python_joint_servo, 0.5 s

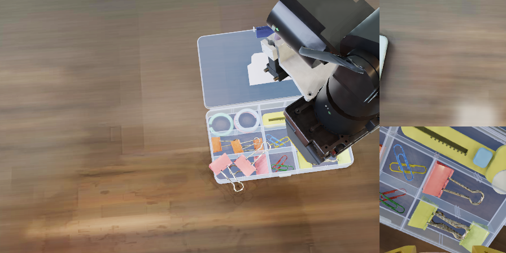R joints 37 95 62 -51 0 7, 244 -124 70, 8 6 -99, 51 -86 -1, 28. L joints 14 76 97 -84 7 12, 270 354 321, 48 -1 -88, -1 -100 1, 94. Camera 12 17 707, 37 1 -93, -7 -100 -4
right.servo_j([0.650, 1.658, 1.082, -0.893, 0.008, 0.122])
right.gripper.move(0.028)
left.servo_j([0.238, 1.322, 1.698, -1.463, 0.127, 0.215])
left.gripper.move(0.094)

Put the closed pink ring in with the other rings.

right.servo_j([0.753, 1.923, 1.507, -1.032, 0.031, 0.634])
right.gripper.move(0.026)
